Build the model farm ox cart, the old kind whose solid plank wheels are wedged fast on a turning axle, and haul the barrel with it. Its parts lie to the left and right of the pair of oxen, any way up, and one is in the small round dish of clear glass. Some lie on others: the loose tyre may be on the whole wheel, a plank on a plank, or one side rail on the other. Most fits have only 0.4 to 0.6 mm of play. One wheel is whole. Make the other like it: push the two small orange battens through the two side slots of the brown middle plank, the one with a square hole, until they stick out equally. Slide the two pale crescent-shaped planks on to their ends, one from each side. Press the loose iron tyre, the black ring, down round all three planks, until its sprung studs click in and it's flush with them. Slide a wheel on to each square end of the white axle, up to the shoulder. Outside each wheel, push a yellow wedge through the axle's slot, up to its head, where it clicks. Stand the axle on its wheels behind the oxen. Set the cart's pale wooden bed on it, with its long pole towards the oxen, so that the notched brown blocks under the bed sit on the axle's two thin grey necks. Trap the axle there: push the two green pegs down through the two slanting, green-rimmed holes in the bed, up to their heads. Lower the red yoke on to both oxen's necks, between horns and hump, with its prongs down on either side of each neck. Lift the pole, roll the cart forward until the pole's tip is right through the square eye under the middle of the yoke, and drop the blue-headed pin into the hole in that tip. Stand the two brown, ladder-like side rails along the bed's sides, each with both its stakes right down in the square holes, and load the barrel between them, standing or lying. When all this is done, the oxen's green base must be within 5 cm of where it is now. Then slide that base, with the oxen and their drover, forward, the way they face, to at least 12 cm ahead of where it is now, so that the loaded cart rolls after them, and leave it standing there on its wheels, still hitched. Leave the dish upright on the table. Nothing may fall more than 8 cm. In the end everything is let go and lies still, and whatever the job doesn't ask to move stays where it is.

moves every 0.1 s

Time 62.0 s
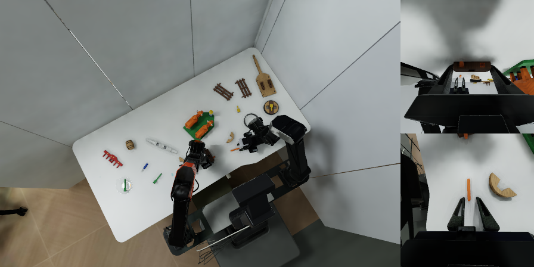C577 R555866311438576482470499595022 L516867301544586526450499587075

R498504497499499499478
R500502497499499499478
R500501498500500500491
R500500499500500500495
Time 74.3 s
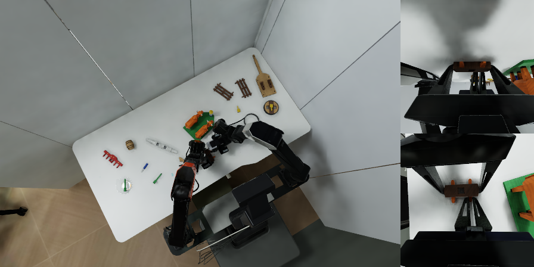C577 R517866307444577469452501588006 L516867301544586526450499587075

hold
hold
hold
R500499500500500499514 L500500500499499500517
R500499500500500499510 L500500500499499500517
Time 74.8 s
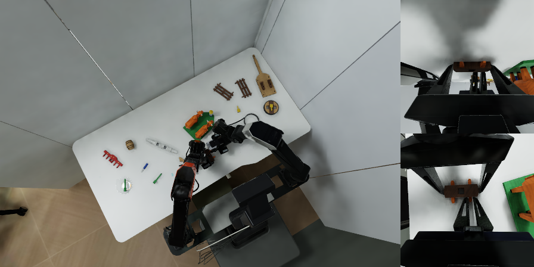C577 R517866307444577469452501588008 L516867301544586526450500586076

R500500500500500500506 L500499501500500500514
L501497503
R502501499 L501498502
L500498502
L500498502
R509490505 L498493499
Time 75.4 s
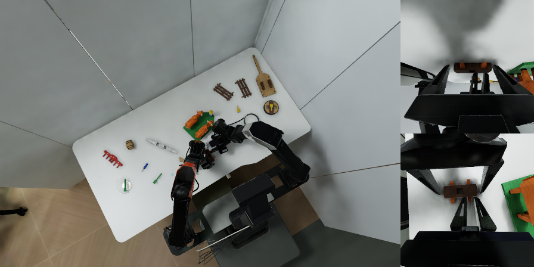C577 R517865307444577469452501588015 L516868300543587525450501586090

R518480510 L495488497
R522480516505498498500 L491480495
R523486520509495496500 L487473496
R523493517511492493500 L491479498
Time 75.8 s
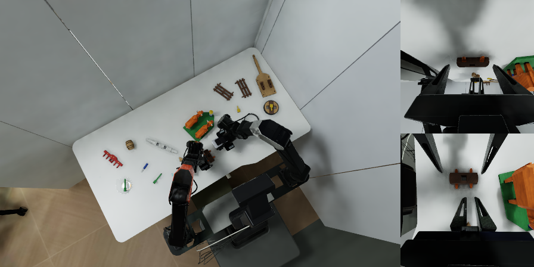C577 R526859311450582472445496584015 L513862298543587524450501587090

R521497518512491492500 L496488501
R521498517511489491505 L499495500
R522499517511489491505
R521498518510488491500
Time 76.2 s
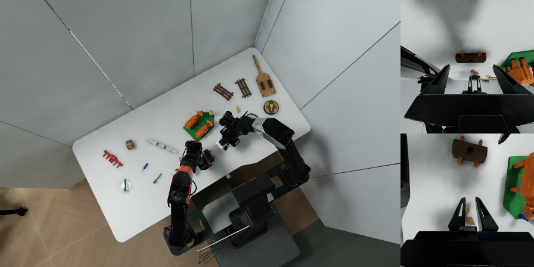C577 R535860317466592478431491571019 L513860298543587525449500586090

R521498516509487490500
R511499511505494494500
R510499509503494495500
R513500511504491494500
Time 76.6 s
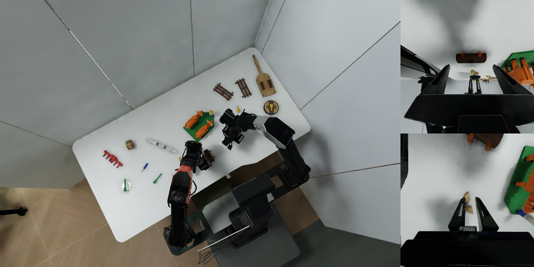C577 R541859321478596482420493560020 L513860298543587525450500586090

R513500512504492494500
R508501508502496497500
R506500506501497497505
R507501506502496496505
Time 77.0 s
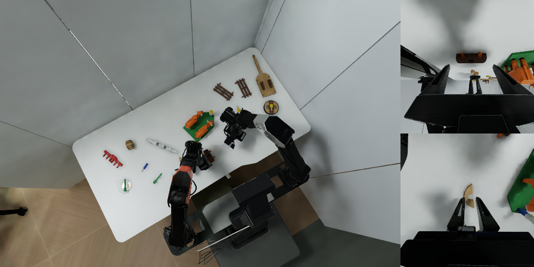C577 R544859323485598484415496553023 L513860298543587525450500586090

R507501507502496497500
R507501506501495497500
R508500507501496496500
R507500507502496496500
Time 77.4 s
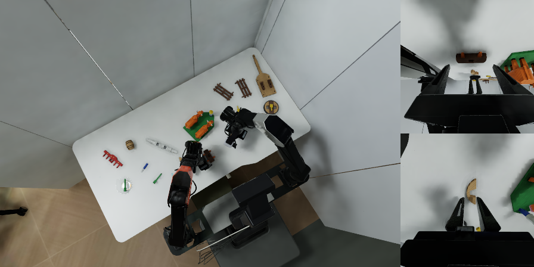C577 R547859325490598485412498548024 L513860298543587525450500586090

R505500505501497498500
R502501503
R501501503
R501501502
R501500502
R501500502
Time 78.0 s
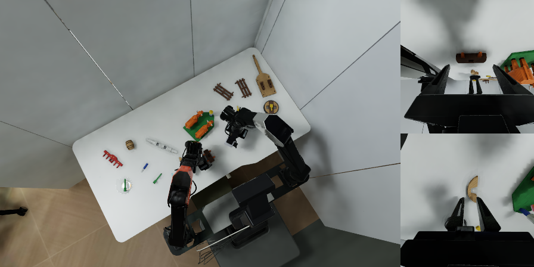C577 R548859326492599485411499545024 L513860298543587525450500586090

hold
hold
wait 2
R499507498
R499513496
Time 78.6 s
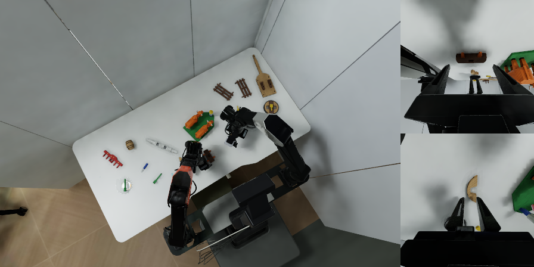C577 R548860326492599486411499545024 L513860298543587525450500586090

R499515494
R500513493
R499510494
R499507496
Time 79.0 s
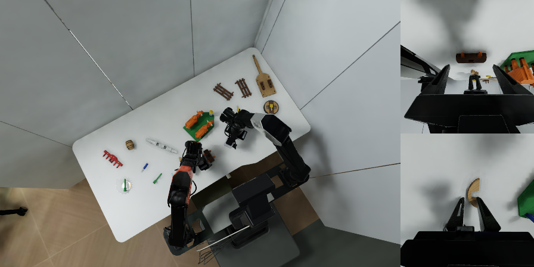C577 R548864325492599486411499546024 L513860298543587525450500586090

R499506496
R499507497
R499508496
R500509496
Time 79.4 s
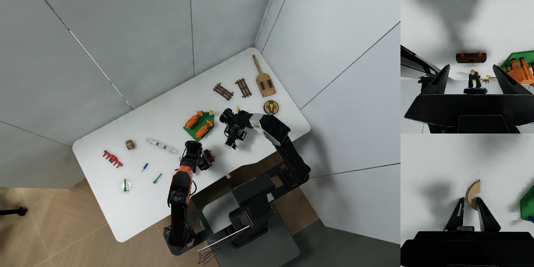C577 R547866325492599486411499546024 L513860298543587525450500586090

R500506496499500500476
R500503497500500500476
R499501498500500500489
R499500498500500500492
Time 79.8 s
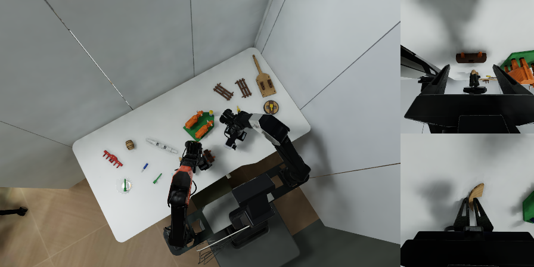C577 R548867324492599485411500546008 L513860298543587525450500586090

R499500498500500500492
R499501498500500500492
R499500498
hold
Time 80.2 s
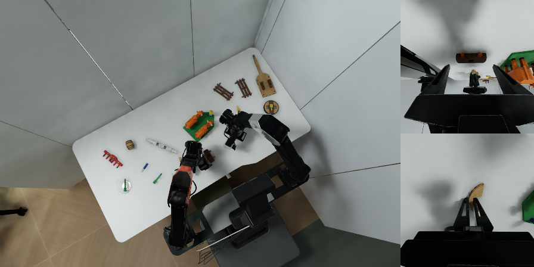C577 R547867324492599485411499546008 L513860298543587525450500586090

hold
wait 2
R500488499 L487494494505504505500
R499476499 L475488488510508509500
R497479501 L480488492508504506500
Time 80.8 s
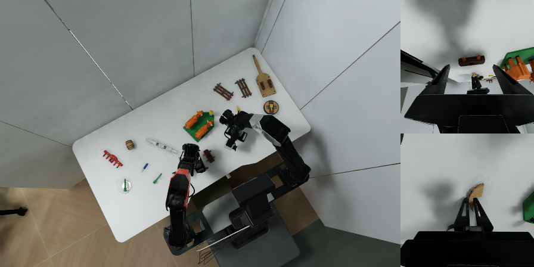C577 R548864323494599484411502546008 L507859295539588527457491590090

R492487501502493502492 L479484493508504506500
R492495496501486501492 L473484490510508510500
R494498496500490500492 L478487492507504507500
R493500496501490500492 L478485492507503507500
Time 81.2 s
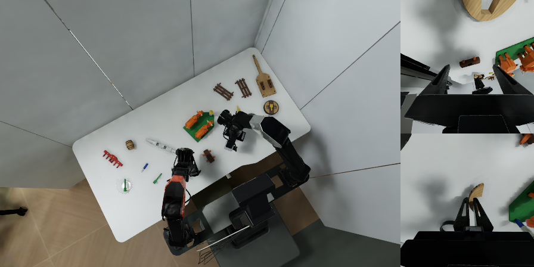C577 R545861322494599485406499533008 L499854291532589533467478592090

R491501495501485500492 L473483489509507510500
R492501495500489500492 L479486491507504508500
R492501495501490500492 L477484491507503508500
R491501495501486500492 L473484487508506511500
